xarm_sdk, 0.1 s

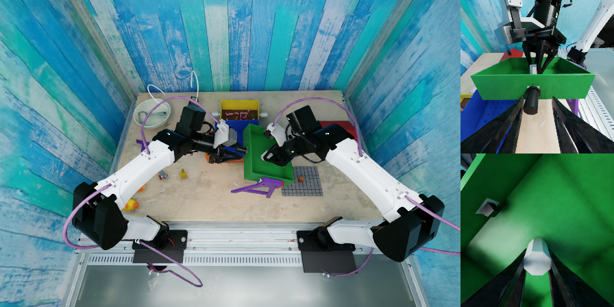R 247 -92 209, 19 57 -80, 71 -64 -29, 26. L 244 14 248, -1 -91 -42, -100 1 1, 43. Camera -108 22 852, 49 3 -87, 1 -100 -2
right.set_servo_cartesian([246.9, -92.4, 209.4, -160.1, -31.3, 37.0])
right.set_gripper_position(243)
left.set_servo_cartesian([244.3, 13.6, 247.7, 179.2, -65.2, -89.9])
left.set_gripper_position(401)

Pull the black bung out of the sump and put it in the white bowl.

right.set_servo_cartesian([247.2, -92.2, 209.6, -160.2, -31.4, 37.0])
right.set_gripper_position(0)
left.set_servo_cartesian([251.0, 10.1, 250.3, 181.8, -66.2, -91.3])
left.set_gripper_position(393)
